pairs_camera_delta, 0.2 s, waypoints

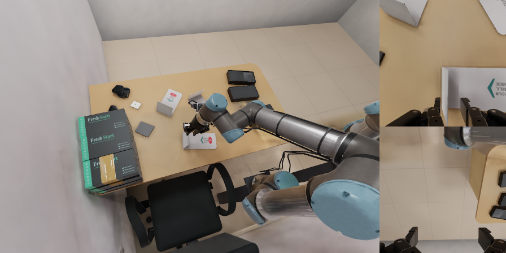R 1041 -252 682, -23 -5 97, -96 17 -22, 88. L 7 36 917, -32 42 85, 95 9 31, 33. Camera 949, 12 -43 -89

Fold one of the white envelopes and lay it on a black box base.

L: position x=-6 y=+6 z=+12 rotation rx=+0.0 ry=-1.7 rz=+0.8
